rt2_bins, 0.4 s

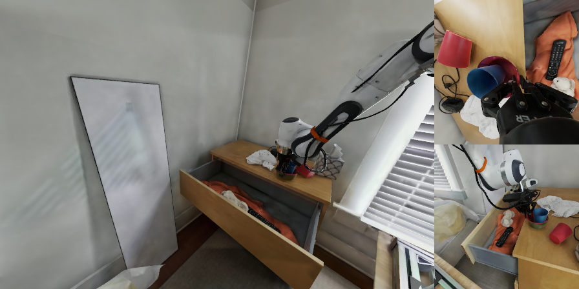R 529 -234 37, 1 -27 -96, -5 96 -27, 16. Camera 245 522 461, 72 -60 -36, -62 -78 8

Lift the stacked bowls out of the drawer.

0 126 131 141 145 129 128 207
